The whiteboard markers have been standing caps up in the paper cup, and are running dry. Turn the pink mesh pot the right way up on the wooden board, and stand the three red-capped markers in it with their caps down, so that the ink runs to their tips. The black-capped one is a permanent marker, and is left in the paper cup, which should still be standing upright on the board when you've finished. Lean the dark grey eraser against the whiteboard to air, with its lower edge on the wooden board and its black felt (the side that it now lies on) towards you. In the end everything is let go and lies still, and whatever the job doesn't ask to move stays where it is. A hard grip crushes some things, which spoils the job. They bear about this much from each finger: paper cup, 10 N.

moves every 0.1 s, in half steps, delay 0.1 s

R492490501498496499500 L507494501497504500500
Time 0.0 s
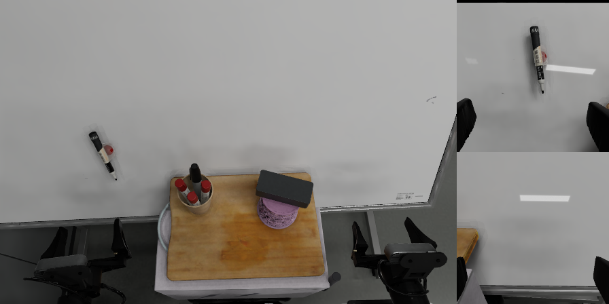C565 R574682295501532595600499499100 L427677294488516598599500513099

R483482501497490500500 L514486502496508502500
R463454502494480500500 L533468502490520502500
R448424505493470499500 L550446501487530502500
R432394504493460499500 L564418503487538502500
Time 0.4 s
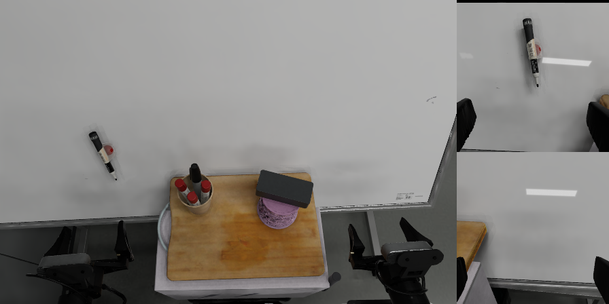C565 R571681294495536593600499506100 L430678293493522597600501507099

R421384502491456498500 L571408504486542504500
R416384498490454496500 L575408502483542504500
R416384495488454495500 L577412501482542505500
R423394491490458494500 L571422498486538507500
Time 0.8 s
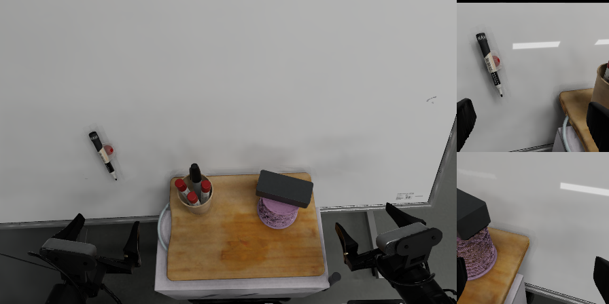C565 R558665294473543586595498530100 L441666293515532594599503483099

R430404489490464494500 L566432497488536505500
R435414489491468495500 L562438496489532504500
R441418488492472493500 L561440495489532504500
R441418488492474493500 L562440493490532505500
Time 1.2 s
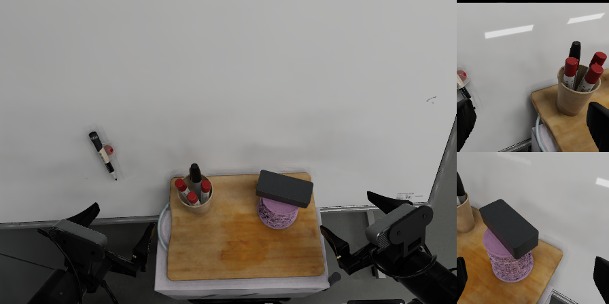C565 R547651292457550575586498551100 L451657293531541586593506464099

R444420488495474493500 L563440492490532505500
R454430489497480495500 L565442490490530505500
R465442491498484496500 L562446488490528505500
R473452492500488497500 L552452490493524505500
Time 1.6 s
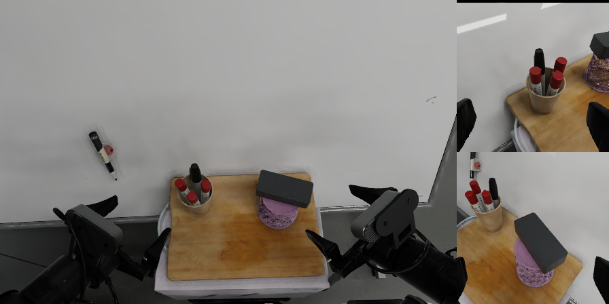C565 R538642290448556565577497564100 L461650291544549576585506447099

R481458494501492498500 L539458492496518505500
R490466496 L534464492497516503500
R497472500 L528468493499514502500
R500476503 L524470494499510502500
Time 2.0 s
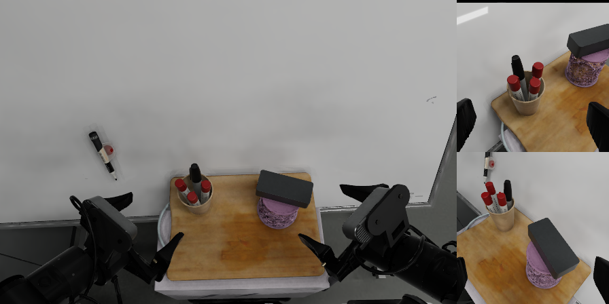C565 R534639288446558561573497568100 L467647289549553569579507439099

R500476503 L522470493500510500500
R500476503 L522470493498510499500
R500474503504500501500 L518472495500508500500
R502480501 L515474495500508500500
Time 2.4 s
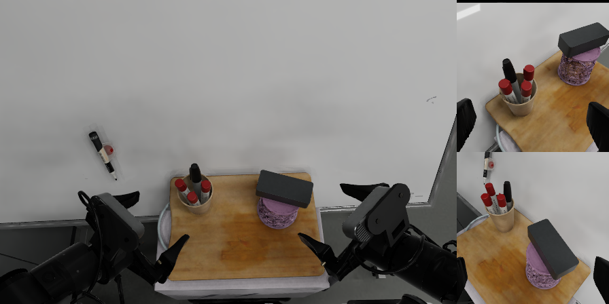C565 R534637289446557562574497568100 L470645289551555566575508435099

R502488501 L517474493500508497500
R502494501 L511478496
R500494500 L508478497
R498494499 L505480497
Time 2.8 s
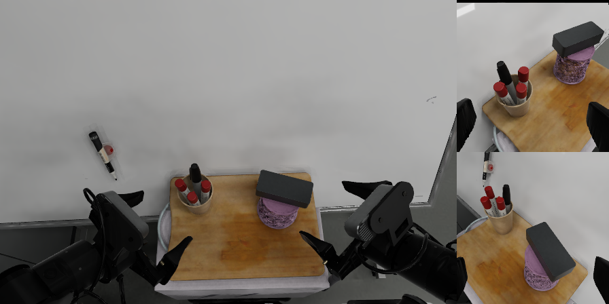C565 R534636289446557562574496567100 L471644288553557564573508432099

L505480497
L505480497
L505480497
L504484498
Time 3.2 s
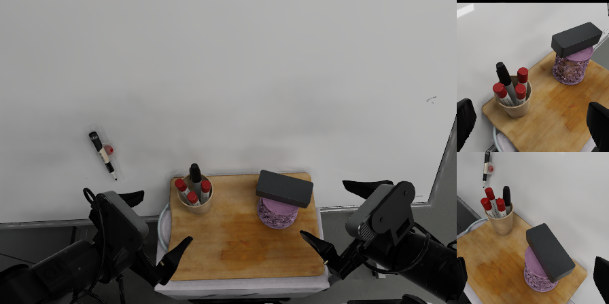C565 R534635289446557563574495567100 L471643288553556564573508432099

L504490498
L503496500
hold
hold
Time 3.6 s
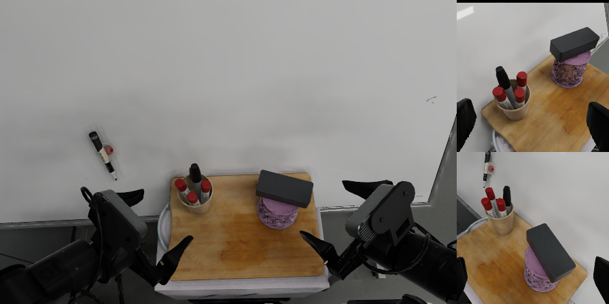C565 R534635289446557562574495568100 L472641288554555564573507432099

hold
hold
L504502501500504503500
L511502502499506507500
L529506504497516513479
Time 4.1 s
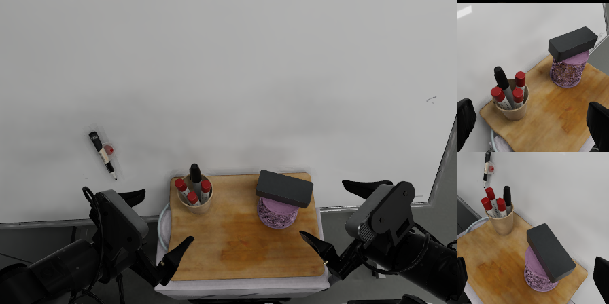C565 R534635289446557562574496568100 L472642288555556563572507431099

L541508504495524517479
L554512508494536522488
L563516510493542520500
L569518513493546517500
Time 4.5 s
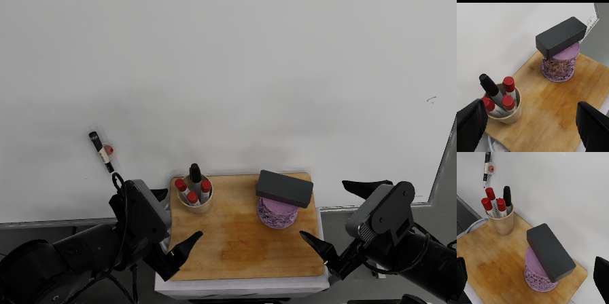C565 R534635289446557562574496568100 L480643290557563553561512421078

L570520514491546516500
L572524518489548512500
L572522518491550508500
L572524521492550501500
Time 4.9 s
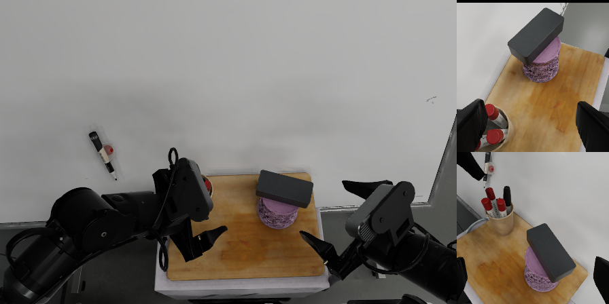C565 R534635289446557562574496568100 L492648295561572534537512408078

L572522521493550496500
L550510507492538493500
L550506507494536489500
L553504507493538486500
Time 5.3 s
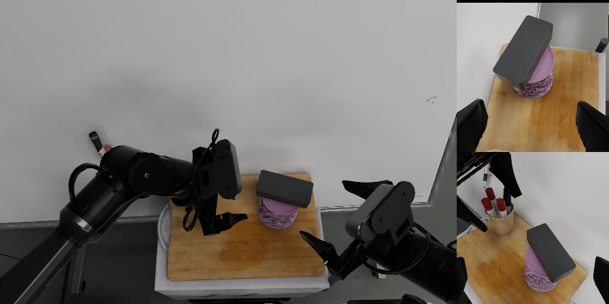C565 R534635289446557562574496568100 L503655302565574517515510402078

L548500503495534485500
L543498500493532483500
L537492495495528482500
L535484491493526481500
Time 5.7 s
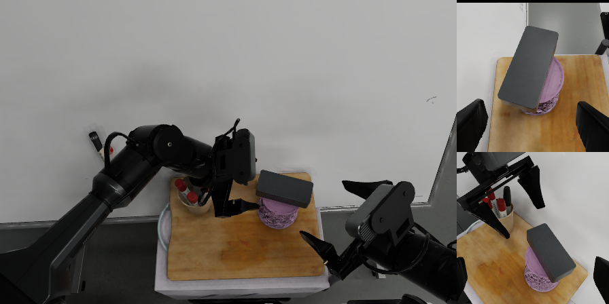C565 R534635289446557562574496568100 L510660309570571506500508400078

L530480484495524482500
L523472477495520482500
L518468473493518483500
L515464471493516483500
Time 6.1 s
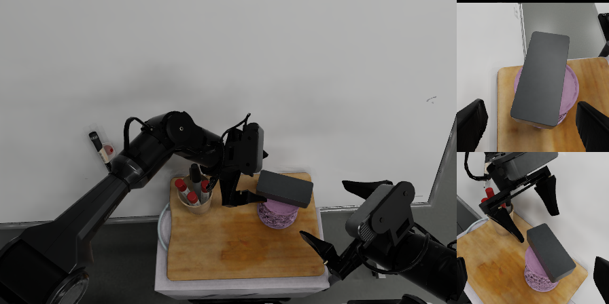C565 R534635289446557562574496568100 L515664313573569500492509401078

L515462471495516485500
L514462469495516485500
L515460468493516483500
L513460467493516483500
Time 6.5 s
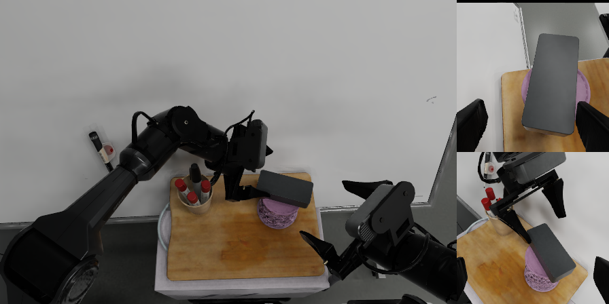C565 R534635289446557562574496568100 L517666315574567498488510401078

L509456463493512483500
L505452461493510486500
L502450459493508486500
L502450459492508488500
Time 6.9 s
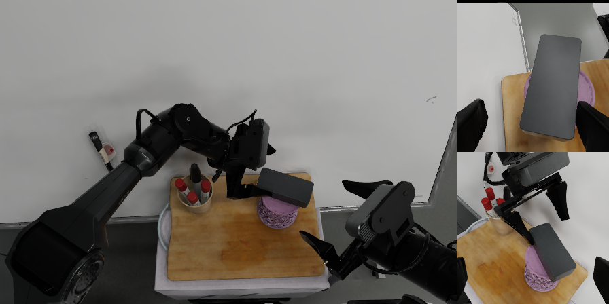C565 R534635289446557562574496568100 L518667316575566496486510401078

L502450459494508489500
L502450459492508488500
L502456462494508489500
L499466470497506492500
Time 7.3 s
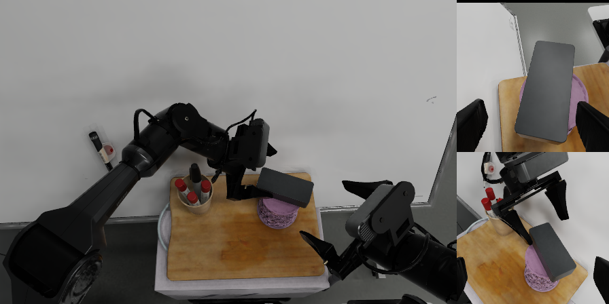C565 R534635289446557562574496568100 L518664314577563494485509402078

L499484480
L498498490
L500504497
L500504500
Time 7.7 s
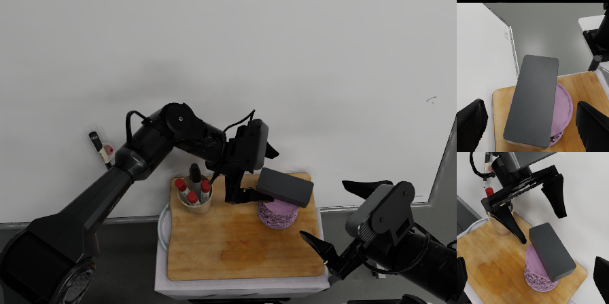C565 R534635289446557562574496568100 L518660311579561492484508402078

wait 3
L506508500499502502500
L514512499496504502500
L531524495493506502500
L545534491492508503500
L554538487492510503500
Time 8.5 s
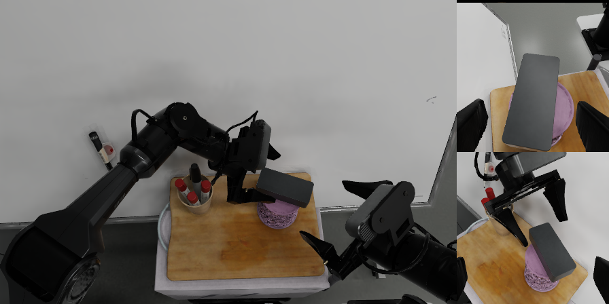C565 R534635289446557562574496568100 L520663311578562489482506402078

L557538486490510502500
L546530490493508502500
L539522492494506500500
L527512494
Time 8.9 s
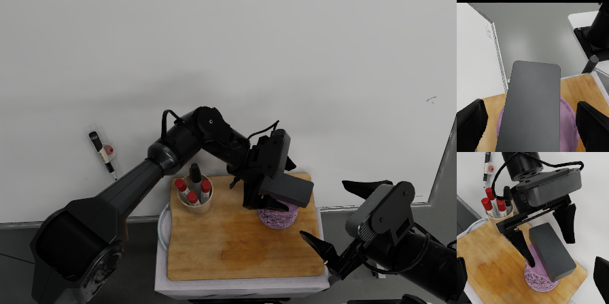C565 R534635289446557562574496568100 L528670309576562481476501403078

L518504497
L511498499
L510494501
L509494502
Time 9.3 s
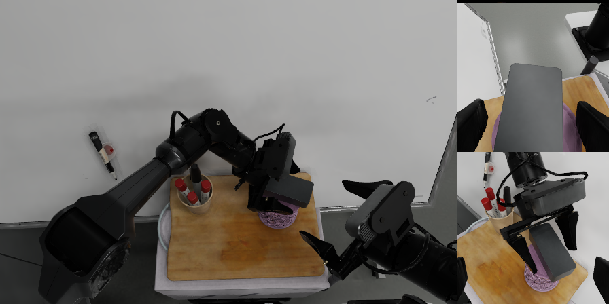C565 R534635289446557562574496568100 L529671308575562479474499403078

L509494502
L507496501
L504498501
R502500501 L503500500500500500460
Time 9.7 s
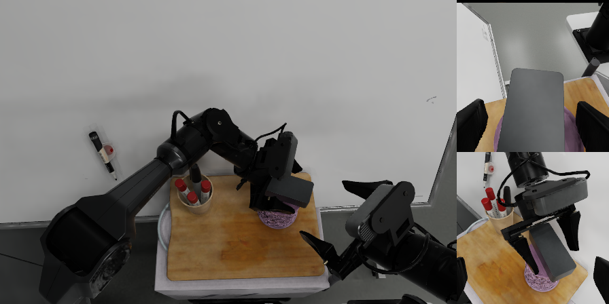C565 R534635289446557562574496568100 L530671308576562480474500403078

R500502503 L500500500500500500460
R498504509508496497500 L500490500500498500474
R494508516517496493500 L499482502501498498492
R490514526528492490476 L495464503501490498493
